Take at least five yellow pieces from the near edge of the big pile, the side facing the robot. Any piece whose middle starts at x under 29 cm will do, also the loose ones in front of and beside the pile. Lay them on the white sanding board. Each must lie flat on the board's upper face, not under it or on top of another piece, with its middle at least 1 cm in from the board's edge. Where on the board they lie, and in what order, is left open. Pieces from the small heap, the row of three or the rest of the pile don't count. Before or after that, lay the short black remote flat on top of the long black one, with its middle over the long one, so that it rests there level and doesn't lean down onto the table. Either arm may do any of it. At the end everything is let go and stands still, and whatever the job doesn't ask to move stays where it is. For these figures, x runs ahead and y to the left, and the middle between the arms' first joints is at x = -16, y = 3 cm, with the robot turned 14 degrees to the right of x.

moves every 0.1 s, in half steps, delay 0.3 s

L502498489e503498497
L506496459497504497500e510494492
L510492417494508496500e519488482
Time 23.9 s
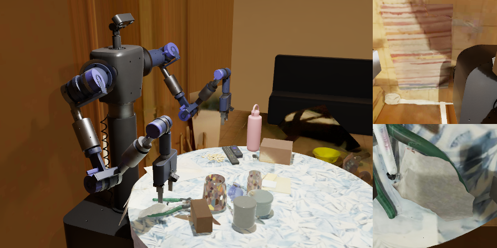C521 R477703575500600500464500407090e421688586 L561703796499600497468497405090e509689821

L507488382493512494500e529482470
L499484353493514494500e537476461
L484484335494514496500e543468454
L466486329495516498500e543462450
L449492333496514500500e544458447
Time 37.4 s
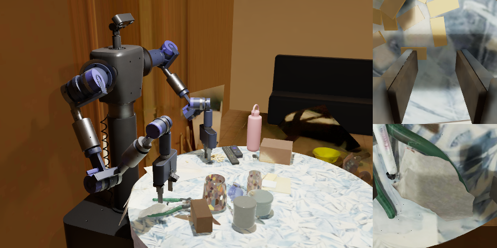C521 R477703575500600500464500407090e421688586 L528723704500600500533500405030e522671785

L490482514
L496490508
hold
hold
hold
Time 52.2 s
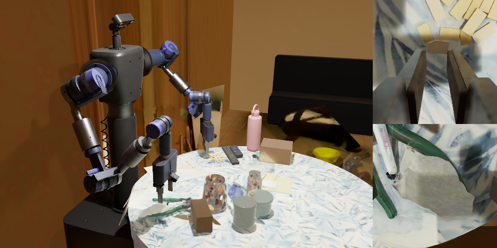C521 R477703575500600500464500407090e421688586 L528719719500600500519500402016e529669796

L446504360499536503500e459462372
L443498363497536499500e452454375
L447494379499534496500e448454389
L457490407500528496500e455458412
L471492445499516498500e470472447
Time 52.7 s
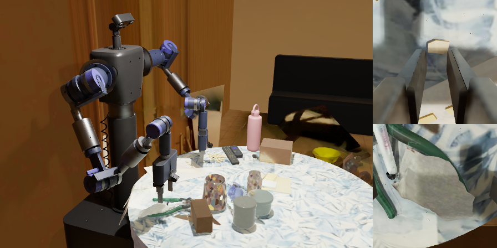C521 R477703575500600500464500407090e421688586 L517721687498600500489500401016e522663774

L488496479e489490481
hold
hold
hold
hold
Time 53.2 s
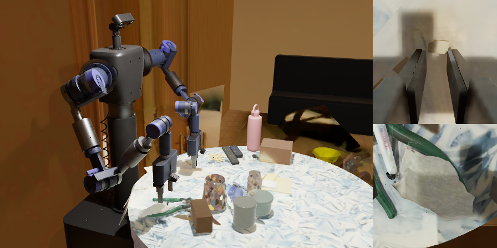C521 R477703575500600500464500407090e421688586 L510720673500600499475499403016e514656759

L500506500
L500512500
L500508500
L500506500e517484500
L500508500e520482501
L504504500502500499514
L502500499500500500508
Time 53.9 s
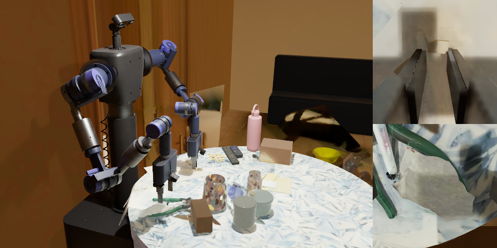C521 R477703575500600500464500407090e421688586 L510722674500600500475500403016e514656759

L500488500
L501480502e518478497
L500478500500516500500e524470495
L502476499502534499500
L502486499500534500500
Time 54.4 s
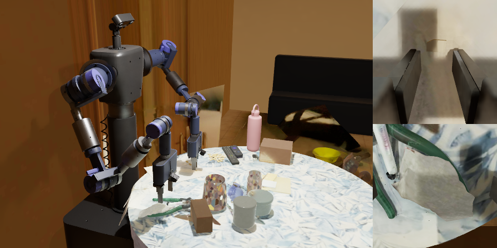C521 R477703575500600500464500407090e421688586 L511721674500600500475500403025e517653759

L502496499500532500500
L500500500500518500500
Le509490501
Le509490501
hold
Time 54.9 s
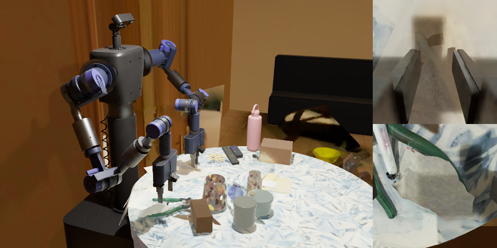C521 R477703575500600500464500407090e421688586 L511718674500600500449500414025e521649758

hold
hold
L505502513500504500500e506508511
L516508543501514502500e517528541
L531516583500526506500e528552575
L546518617500534506500e532570610
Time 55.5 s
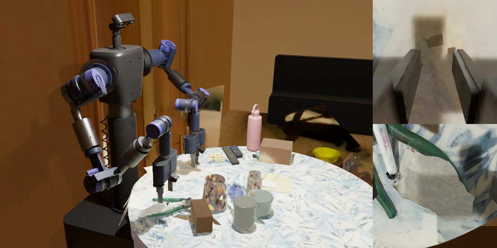C521 R477703575500600500464500407090e421688586 L511717674500600499448499414025e523650763

L558514640501536502500e528572628
L564508649499534498500e521568637
L564504645499528496500e513554634
L552500622500522496500e504540609
L532502582502512495500e500522568
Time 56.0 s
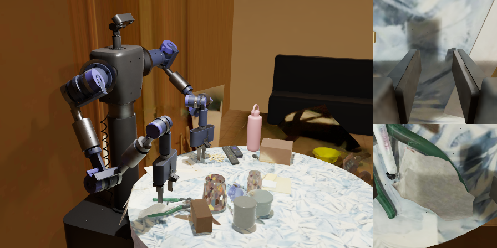C521 R477703575500600500464500407090e421688586 L524720704497600500424498435025e529663785

L511500530e500508528
L501500504
hold
hold
hold
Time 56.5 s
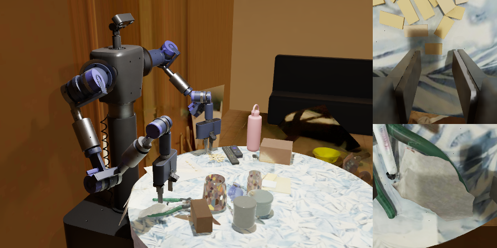C521 R477703575500600500464500407090e421688586 L532720723501600501418501443025e530671804

L503508503
L506514504
L507516506
L503514503
L501514502
L500508500
L500506500
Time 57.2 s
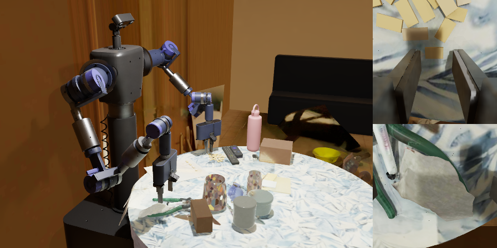C521 R477703575500600500464500407090e421688586 L532722723500600500417501444025e530671805

L500508500
L498504501501500502487
L500500500498500501487
L503500501500500500495
hold
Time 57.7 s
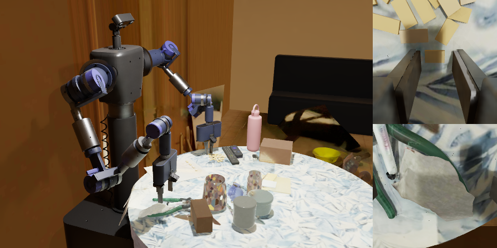C521 R477703575500600500464500407090e421688586 L532724722500600500417500445017e530671805

hold
L500502500500500500506
L500490500
L501478502
L500474500
L500476500
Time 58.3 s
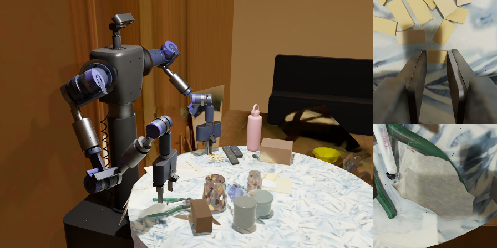C521 R477703575500600500464500407090e421688586 L532724723500600500417500445016e530671805

L500488500
hold
hold
hold
L477504479500502500500e493500481
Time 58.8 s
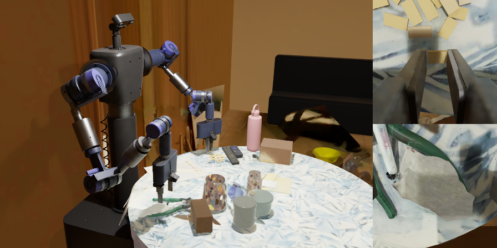C521 R477703575500600500464500407090e421688586 L532720723500600500417500444016e530670802

L419510430501510502500e477500432
L360510386499518503500e455496384
L329502372498522501500e439488365
L337496390499522498500e436482374
L390492432499516498500e454484417
L454494474499506498500e482492468
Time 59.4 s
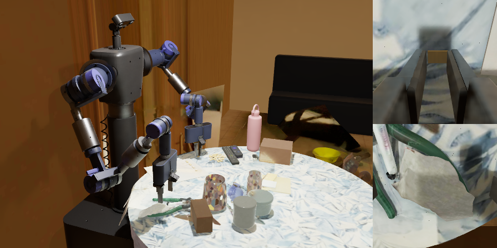C521 R477703575500600500464500407090e421688586 L507721703499600501411500454016e524669788

L493500494
hold
hold
hold
L500506500
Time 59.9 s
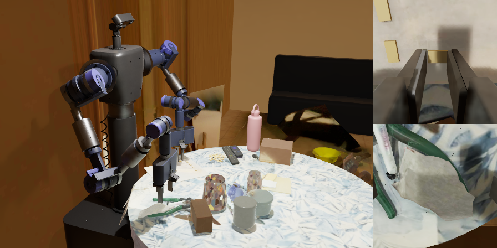C521 R477703575500600500464500407090e421688586 L492720694500600500408500460016e516667773

L500512500
L500512500
L501510502
L500504500500500500514e513490501
L500500500500500500505e515488499
L502490499500502500495
L500480500
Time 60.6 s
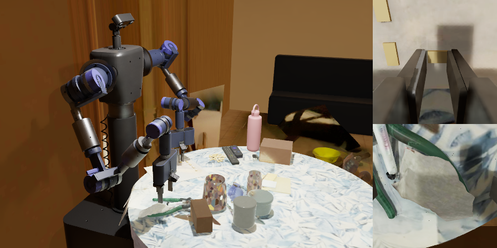C521 R477703575500600500464500407090e421688586 L492723694500600501408501460025e517667773

L500474500500500500540
L500472500500500500540
L500472500500500500523
L500484500e513484495
Le513488500
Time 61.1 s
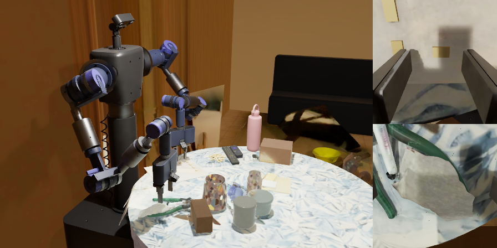C521 R477703575500600500464500407090e421688586 L493718694500600500408500460061e519665772

hold
hold
hold
L509502501e503500503
L531504503500502500500e510498511
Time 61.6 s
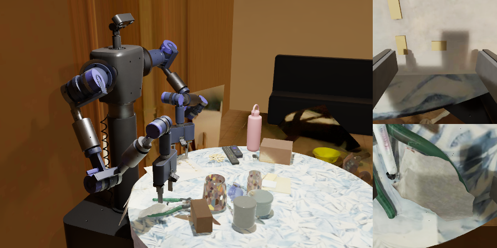C521 R477703575500600500464500407090e421688586 L492715694500600501408501460062e521662772

L562504507502506499500e522496520
L590504513502508499500e530494529
L614504520503508501500e538492539
L632504528503510501500e543490546
L642500537500510500500e545488552
L645496546500510500500e544488556
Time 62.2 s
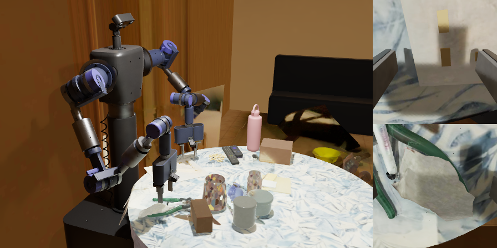C521 R477703575500600500464500407090e421688586 L511717697500600502406501466062e527661778

L646492555500512500500e542486555
L640490557498512501500e540484556
L629488559498510501500e534484551
L613486556497508499500e528484547
L591488549497506499500e523486538
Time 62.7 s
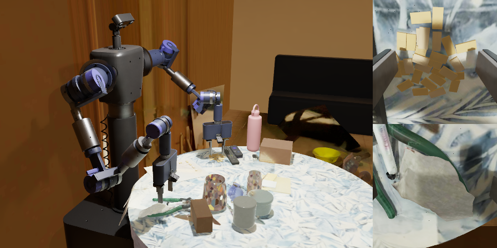C521 R477703575500600500464500407090e421688586 L549716709500600502402500479062e537658791

L568490539500504500500e517490528
L539494524e510492515
L514496510e503498509
hold
hold
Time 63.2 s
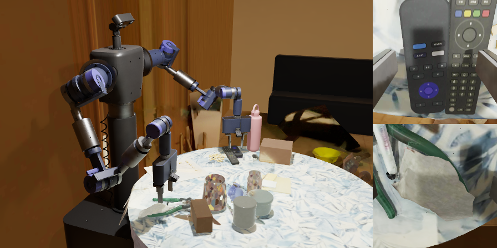C521 R477703575500600500464500407090e421688586 L571713721500600501401500484062e543655800

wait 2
L504512499
L506522498
L504516500
L503514501
L502518499
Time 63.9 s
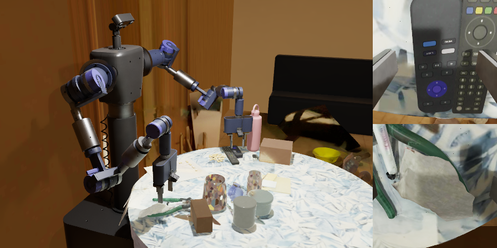C521 R477703575500600500464500407090e421688586 L572715721500600501401500484062e543655801

L502514499
L500512500
L500514500
L500510500
L500506500
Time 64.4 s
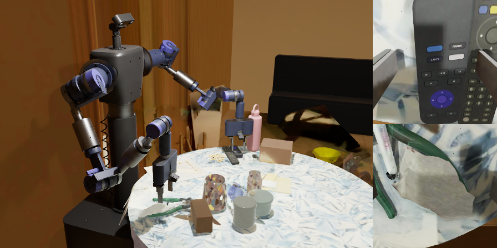C521 R477703575500600500464500407090e421688586 L573718721500600501401500484062e543656801

L500504500500500500478
L500500500500500500478
L500500500500500500493
L500500500500500500494
L500500500500500500494
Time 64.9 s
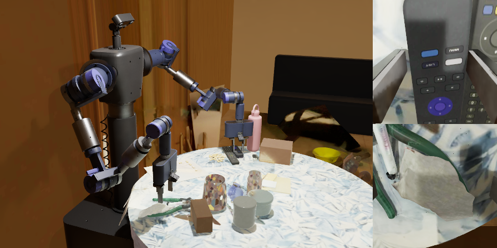C521 R477703575500600500464500407090e421688586 L573720721500600501401500484047e542656801

L499488498500500500504
L499476496
L499482496
L499482496
L499476496
L499480498
L499492498
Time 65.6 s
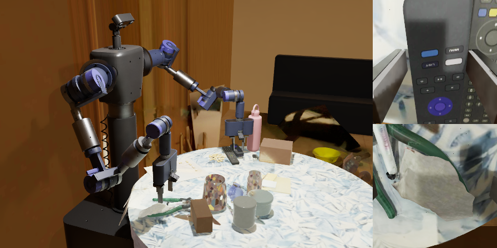C521 R477703575500600500464500407090e421688586 L573716721500600501401500484047e543655800

hold
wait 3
L493498492
L484498487
L483498483
L483498483
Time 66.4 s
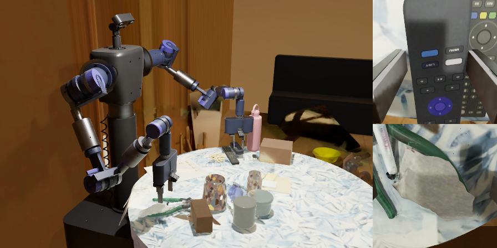C521 R477703575500600500464500407090e421688586 L572714719500600501401500484047e543654799

L482500481
L482502481
L483502483
L483504483
L490502491
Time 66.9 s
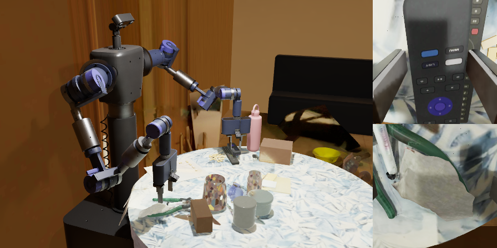C521 R477703575500600500464500407090e421688586 L567713715500600501401500484047e542655796

L490502491
L489506487
L490506489
L494508496
L499512498
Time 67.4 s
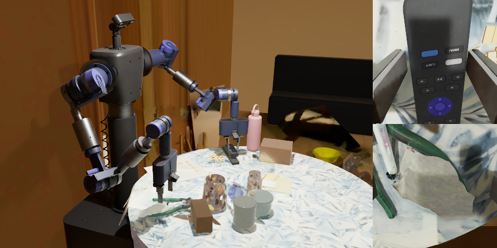C521 R477703575500600500464500407090e421688586 L564714711500600501401500485047e541655793

L500510500
L500508500
L500504500499502498516
L501502502500502500516
L500502500500500500505
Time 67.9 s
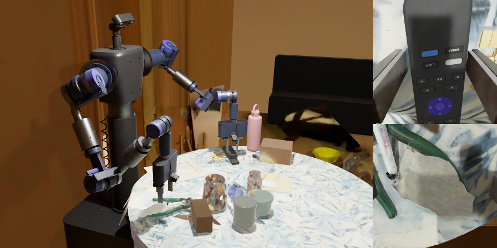C521 R477703575500600500464500407090e421688586 L563716711500600501401500484047e540656792

hold
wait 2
L500488500
L500476500
L500484500
L500484500
